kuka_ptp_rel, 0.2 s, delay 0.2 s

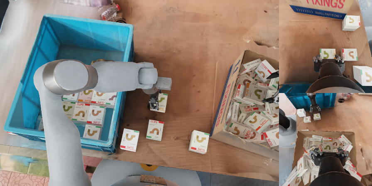R joints -104 -43 35 73 66 6 -66, 495 -434 225, 8 33 -94, 97 -23 0, 102. L joints 135 78 -71 -90 -78 24 28, 460 -20 41, -2 -25 -97, -100 7 0, 80. Camera 82 34 1177, 34 4 -94, 11 -99 0

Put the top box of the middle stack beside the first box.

R: GRIP(101.6)
L: PTP_REL {A1 0.74, A2 0.11, A3 0.07, A4 0.36, A5 0.25, A6 -0.16, A7 -0.37}
L: GRIP(39.5)
